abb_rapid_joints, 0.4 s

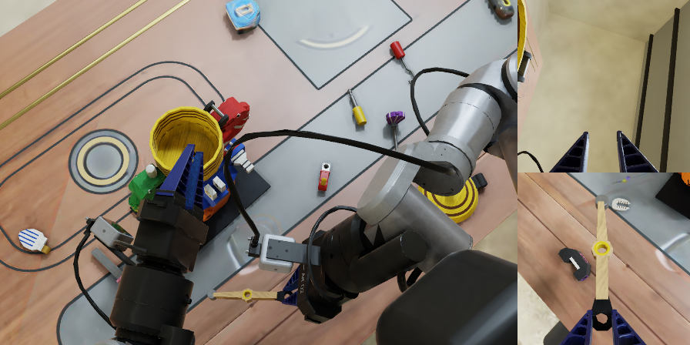R joints -88 -48 43 -136 -86 85 -25, 259 35 181, 23 48 -85, 69 -69 -20, 17. L joints -42 75 -29 -128 22 8 -79, 456 37 340, 64 -76 6, 21 25 94, 25. Camera 142 183 1201, 26 -21 -94, -63 -78 0
T_ROB_R: MoveAbsJ [-87.9,-48.2,43.5,-135.6,-86.0,85.4,-24.6], vmax, fine, tool0;
T_ROB_R: g_MoveTo 17.3;
T_ROB_L: MoveAbsJ [-42.4,75.0,-29.1,-128.0,22.0,8.0,-78.6], vmax, fine, tool0;
T_ROB_L: g_MoveTo 25.0;

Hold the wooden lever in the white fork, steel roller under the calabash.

T_ROB_R: MoveAbsJ [-85.7,-55.4,34.4,-133.9,-92.3,87.1,-20.4], vmax, fine, tool0;
T_ROB_R: g_MoveTo 0.0;
T_ROB_L: MoveAbsJ [-34.3,62.6,-25.3,-122.8,15.1,-0.1,-71.6], vmax, fine, tool0;
T_ROB_L: g_MoveTo 25.1;
